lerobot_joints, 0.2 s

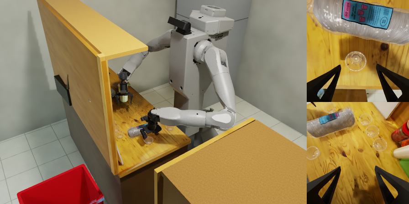R joints -12 -59 33 117 -25 -51 36, 471 -192 124, 24 47 -85, 87 -49 -2, 89. L joints 28 49 -50 -106 -18 43 74, 476 160 66, 0 -24 -97, -100 -2 0, 90. Camera 1227 1330 1292, -46 -69 -56, -83 56 0
{"right_j1.pos": -11.7, "right_j2.pos": -58.8, "right_j3.pos": 32.8, "right_j4.pos": 116.6, "right_j5.pos": -25.3, "right_j6.pos": -51.4, "right_j7.pos": 35.8, "right_grip.pos": 98, "left_j1.pos": 27.7, "left_j2.pos": 48.6, "left_j3.pos": -50.1, "left_j4.pos": -106.4, "left_j5.pos": -17.6, "left_j6.pos": 42.5, "left_j7.pos": 73.8, "left_grip.pos": 100}

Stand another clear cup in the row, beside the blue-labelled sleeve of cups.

{"right_j1.pos": -12.1, "right_j2.pos": -59.2, "right_j3.pos": 32.7, "right_j4.pos": 116.7, "right_j5.pos": -25.3, "right_j6.pos": -50.9, "right_j7.pos": 35.4, "right_grip.pos": 100, "left_j1.pos": 29.0, "left_j2.pos": 48.2, "left_j3.pos": -50.5, "left_j4.pos": -105.7, "left_j5.pos": -17.8, "left_j6.pos": 41.8, "left_j7.pos": 74.6, "left_grip.pos": 99}
